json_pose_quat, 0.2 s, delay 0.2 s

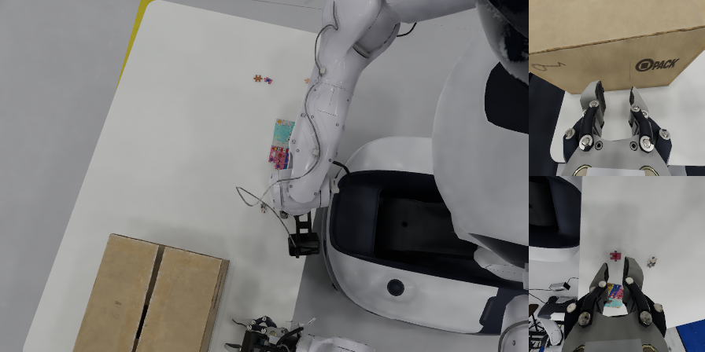R 271 46 29, -2 -2 -100, 97 24 -2, 23. L 351 340 113, 92 -5 -38, -10 -99 -11, 41. Camera 310 204 968, 4 -23 -97, -99 -16 0
{"right": {"position": [0.271, 0.046, 0.029], "rotation": [0.003, -0.616, -0.788, 0.013], "gripper": 0.023}, "left": {"position": [0.351, 0.340, 0.113], "rotation": [0.016, -0.828, 0.073, -0.556], "gripper": 0.041}}

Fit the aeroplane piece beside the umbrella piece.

{"right": {"position": [0.271, 0.045, 0.015], "rotation": [0.003, -0.616, -0.787, 0.013], "gripper": 0.024}, "left": {"gripper": 0.042}}
